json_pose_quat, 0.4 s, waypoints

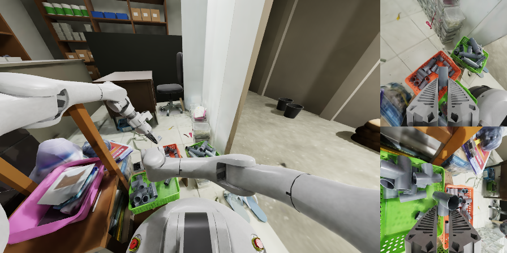R 492 256 144, 46 25 -85, 80 30 52, 35. L 628 262 257, 17 -35 -92, -44 -86 24, 28. Base. Camera 39 23 759, 84 0 -54, 0 -100 0
{"right": {"position": [0.492, 0.256, 0.144], "rotation": [0.123, 0.538, 0.798, 0.242], "gripper": 0.035}, "left": {"position": [0.628, 0.262, 0.257], "rotation": [0.154, 0.957, -0.210, 0.125], "gripper": 0.028}, "base": [0.000, 0.000, 0.000]}

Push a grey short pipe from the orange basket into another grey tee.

{"right": {"position": [0.486, 0.261, 0.140], "rotation": [0.133, 0.545, 0.795, 0.230], "gripper": 0.000}, "left": {"rotation": [0.156, 0.957, -0.209, 0.124], "gripper": 0.000}}
